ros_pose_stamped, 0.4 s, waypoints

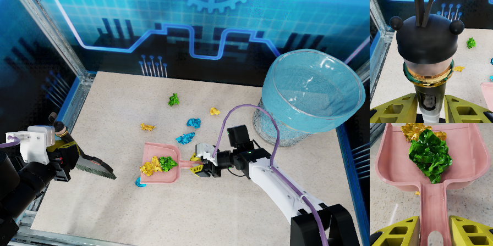R 357 -5 87, -14 89 -44, 99 12 -8, 24. L 311 315 288, 85 0 -52, 3 -100 5, 23. Camera 174 -8 763, 45 7 -89, 13 -99 -1
right_pose: {position: {x: 0.3573, y: -0.0050, z: 0.0874}, orientation: {x: -0.579, y: -0.620, z: -0.326, w: 0.418}}
right_gripper: {position: 0.0244}
left_pose: {position: {x: 0.3111, y: 0.3151, z: 0.2882}, orientation: {x: 0.872, y: 0.023, z: 0.490, w: 0.014}}
left_gripper: {position: 0.0228}

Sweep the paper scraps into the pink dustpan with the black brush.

right_pose: {position: {x: 0.3342, y: -0.0581, z: 0.1121}, orientation: {x: -0.583, y: -0.623, z: -0.338, w: 0.397}}
right_gripper: {position: 0.0000}
left_pose: {position: {x: 0.2966, y: 0.2832, z: 0.2847}, orientation: {x: 0.832, y: -0.084, z: 0.542, w: 0.086}}
left_gripper: {position: 0.0000}
